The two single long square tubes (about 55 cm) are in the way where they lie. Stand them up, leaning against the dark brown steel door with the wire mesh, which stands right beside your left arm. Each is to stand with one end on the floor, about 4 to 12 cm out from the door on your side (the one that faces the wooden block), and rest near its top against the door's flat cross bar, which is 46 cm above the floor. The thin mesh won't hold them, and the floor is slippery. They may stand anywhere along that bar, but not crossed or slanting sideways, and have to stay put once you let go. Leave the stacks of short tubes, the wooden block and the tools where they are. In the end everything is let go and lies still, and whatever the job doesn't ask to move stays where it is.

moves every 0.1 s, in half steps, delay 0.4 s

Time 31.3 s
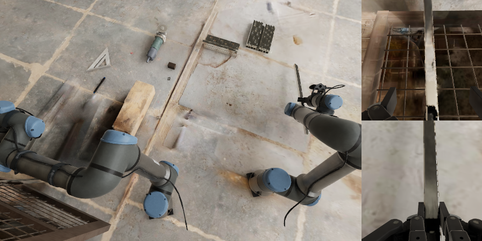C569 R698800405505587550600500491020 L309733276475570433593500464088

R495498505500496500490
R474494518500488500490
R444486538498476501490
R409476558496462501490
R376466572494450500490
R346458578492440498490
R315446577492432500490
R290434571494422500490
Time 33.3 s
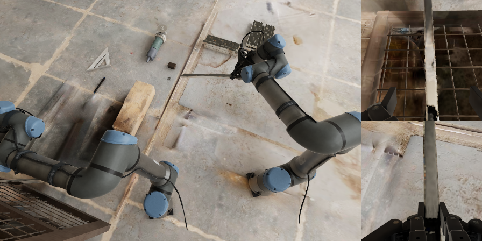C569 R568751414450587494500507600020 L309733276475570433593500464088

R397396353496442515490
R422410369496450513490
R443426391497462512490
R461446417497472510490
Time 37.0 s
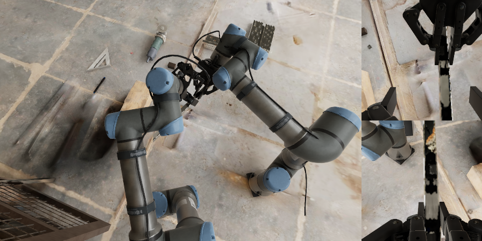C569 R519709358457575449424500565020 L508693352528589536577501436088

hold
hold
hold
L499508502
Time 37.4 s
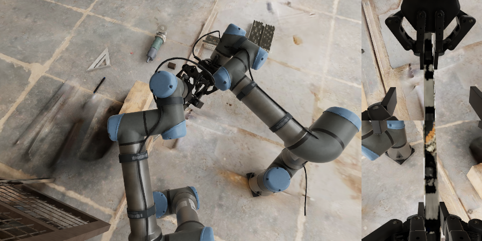C569 R519709358457575449424500565020 L512692350530588536576500435088

L500514500
L499520502500500500493
L500520500500500500493
L502524501502500501487
L502528501502500501493
L502520501500500500494
L500520500500500500493
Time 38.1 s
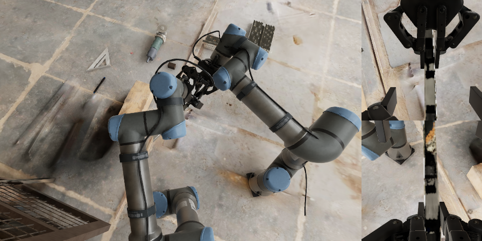C569 R519709358457575449424500565020 L512695351530588535576499435084

L500524500500500500494
L500522500500500500494
L500520500500500500494
L502524501500500500494
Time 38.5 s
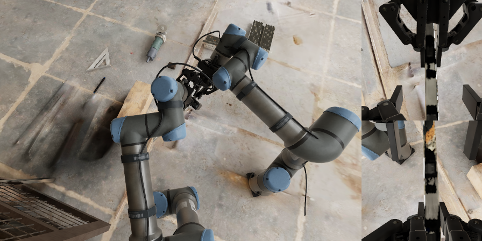C569 R519709358457575449424500565020 L512699351530588536576500435074

L502522501500500500494
L502520501500500500493
L500522500502500501494
L500520500502500501494
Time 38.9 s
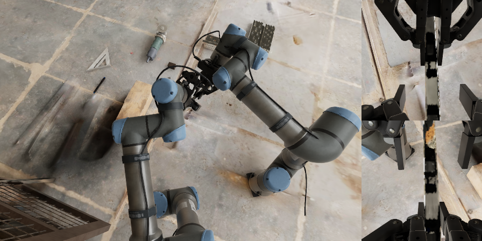C569 R519709358457575449424500565020 L512704351530588535576500435066

L502512501500500500460
L503506503500500500460
L504504501500500500460
L502502501500500500460
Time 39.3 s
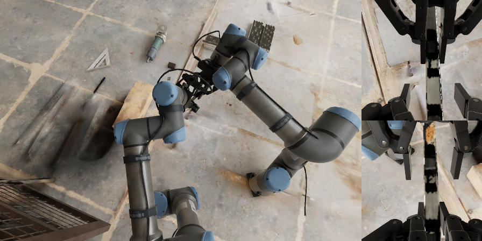C569 R519709358457575449424500565020 L512708351530588536576500435056

L500500500500500500473
L500500500500500500480
L500500500500500500480
L500500500500500500480
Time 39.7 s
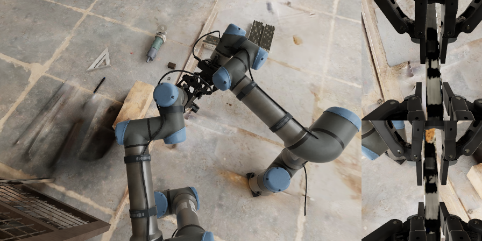C569 R519709358457575449424500565020 L512709351530588536576500435024

R500500500500500500540
R502498501500500500540
R502498501500500500540
R502498501500500500540
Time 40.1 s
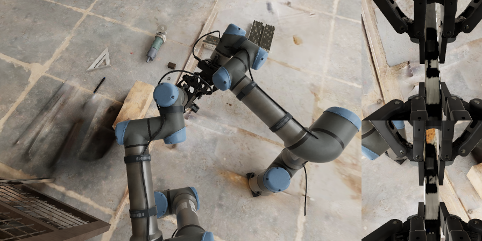C569 R519709358457575449424500565020 L512709351530588536576500435020

R503492505500500500540
R506484508500500500533
R508480510500500500520
R508482508500500500507
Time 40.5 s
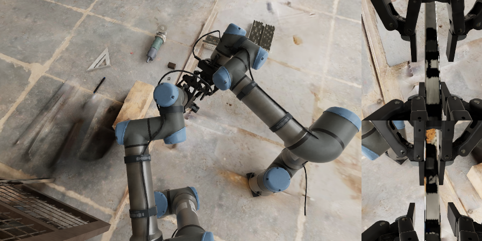C569 R519709359457575449424500565049 L512709351530588536576500435020

R506484508
R506486508
R504490507
R504490507
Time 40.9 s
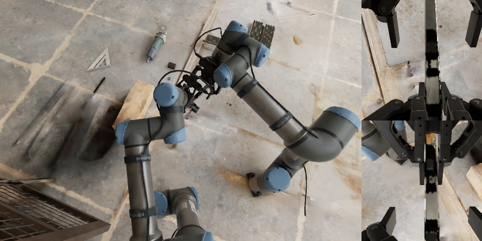C569 R520706360457575449424500565088 L512709351530588536576500435020

R505490505
R505490505
R505494505
R503494505
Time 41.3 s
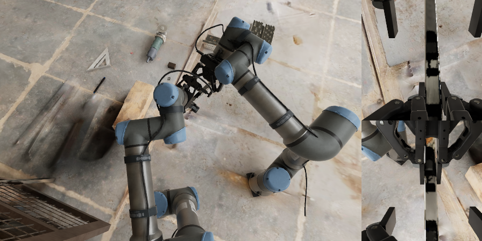C569 R521703361457575449424500565088 L512709351530588536576500435020

R503494505
R503494505
R503496505
R503498503
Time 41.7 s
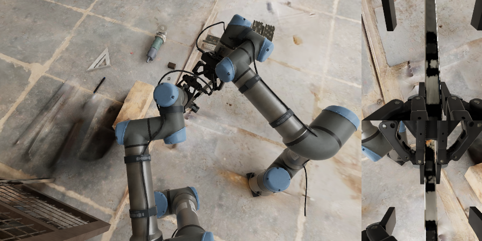C569 R522702362457575449424500565088 L512709351530588536576500435020

R501498502
R501498502
R501496504
R503496505
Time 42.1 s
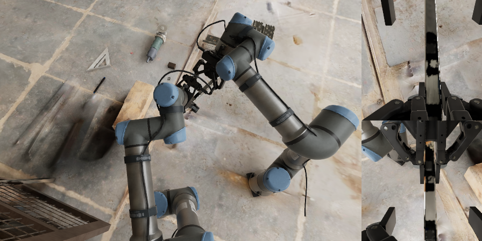C569 R522700362457575449424500565088 L512709351530588536576500435020

R503496503
R503498503
R501498502
R501496504
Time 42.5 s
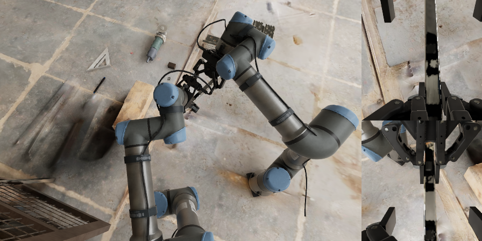C569 R522699363457575449424500565088 L512709351530588536576500435020

R501498502
R503498503
hold
hold
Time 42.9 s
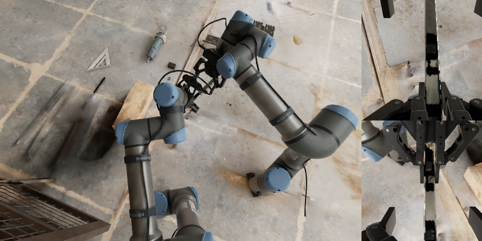C569 R523698363457575449424500565088 L512709351530588536576500435020

hold
hold
L484504506499500502490
L442516521499494510490
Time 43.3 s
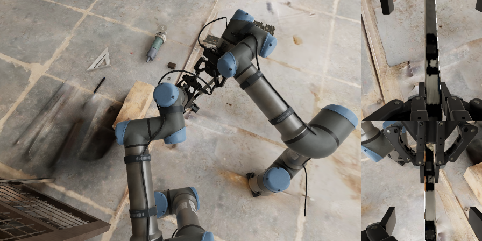C569 R523698363457575449424500565088 L512709351530588536576500435020

L377532541496488522490
L308548551492482535490
L246560542486480544490
L194564519480476550490
L292542503485484533490
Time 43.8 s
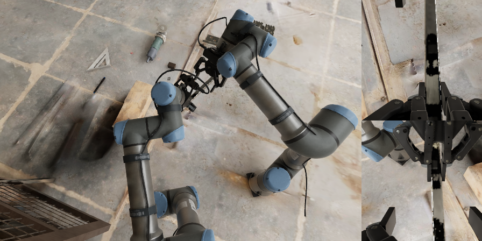C569 R523698363457575449424500565088 L506711354526590536578503437020

L271542474476484533490
L229546436467482537490
L257538439471482531490
L269532405465482528490
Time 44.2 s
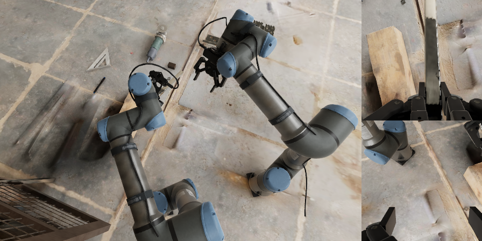C569 R523698364457575449424500565088 L461721360497596529582519446020

L247534357453480527490
L275528369460482524490
L303520348458484515490
L306516309451482511490
